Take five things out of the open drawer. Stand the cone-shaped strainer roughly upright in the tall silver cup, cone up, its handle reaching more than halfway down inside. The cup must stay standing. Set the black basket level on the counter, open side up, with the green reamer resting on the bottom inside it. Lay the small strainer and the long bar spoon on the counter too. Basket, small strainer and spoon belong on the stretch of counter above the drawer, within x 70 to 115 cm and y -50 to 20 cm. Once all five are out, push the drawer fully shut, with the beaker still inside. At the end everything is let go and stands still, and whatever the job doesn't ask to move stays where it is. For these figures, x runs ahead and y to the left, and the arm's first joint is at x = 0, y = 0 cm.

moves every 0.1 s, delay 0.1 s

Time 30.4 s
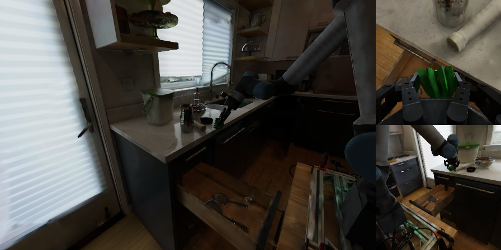C521 R539571435448586501521512597050

R500498501
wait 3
R498499509500502500490
R494499528499506501490
R488499555497512501490
R483499576495516502490
R481501588494519502490
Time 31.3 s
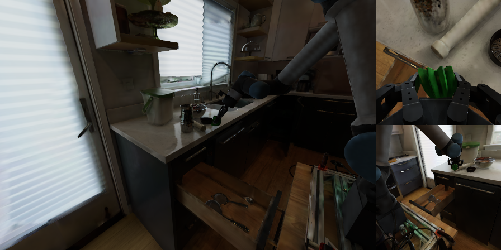C521 R537570448448585504530514594050

R481504588494520503490
R484506580494519503490
R487507564495515503490
R492506541496510502490
R497505518498505501490
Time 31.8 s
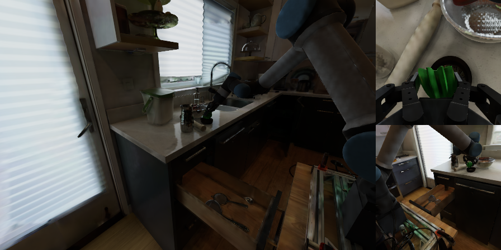C521 R530571483446583512554523581050

R500503504
R501503500
R500503500
R500503500
hold
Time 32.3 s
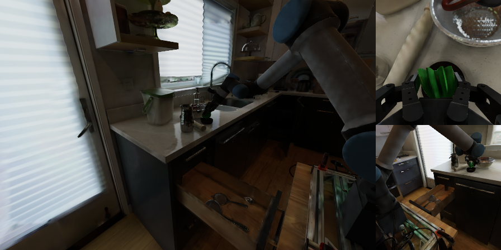C521 R530571486446583513556524579050

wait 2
R499500501
R497500503
R496500503
R497500502
hold
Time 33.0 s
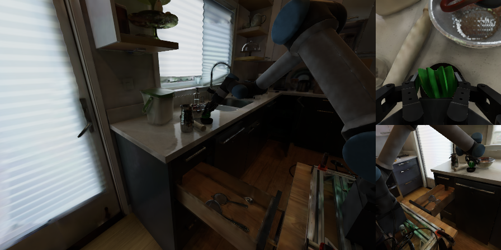C521 R529572487446583513556524579050

hold
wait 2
R499506499
R499512499
R499513499
R500513499
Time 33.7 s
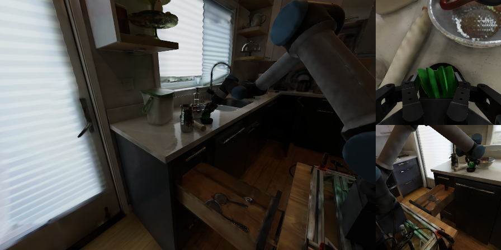C521 R529574487446583513556524579050

R500514499
R500513499
R500509498
R500505498500500499525
R500503498500500500525
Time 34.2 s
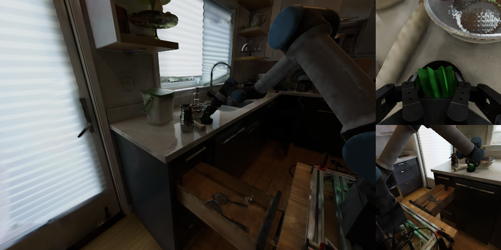C521 R529578487446583513556524579050

R500502499500500500525
R500501499500500500515
R501502499
hold
hold
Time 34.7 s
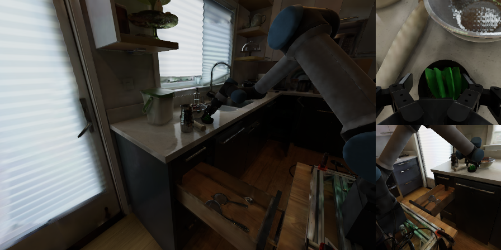C521 R529579487446583513556524579075

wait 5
R500494500
R500488500
R500482500
R500480501
R499479501
R499479502
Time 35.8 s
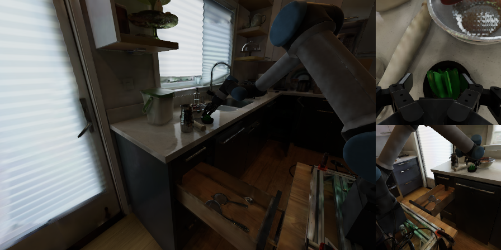C521 R529574486446584512556524579075

R499478502
R499483503
R499485502501499500510
R499486502501499500510
R500487502501500500509
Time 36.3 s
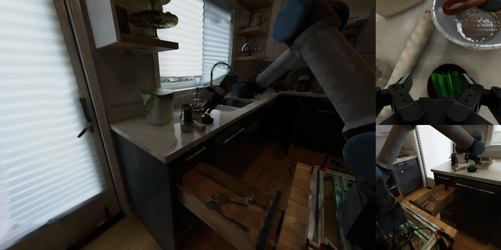C521 R529569486447584512556524579080

R499491502
R499494502
R499495502
R499495502
R499495502
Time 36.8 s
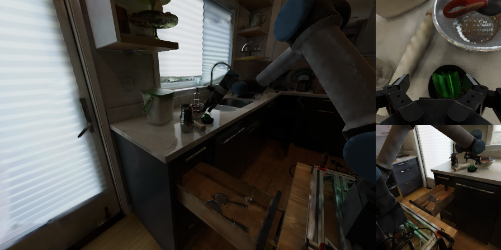C521 R529567486447584513556524579085

R500496501
R500497500
R500498500
hold
hold
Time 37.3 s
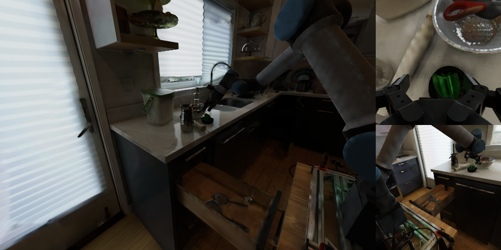C521 R529566486447583513556523579085

hold
R499499489499501499500
R499498460496504495500
R502497423494508489500
R508497393493510485500
R516499384494511484500
R520501395496510486500
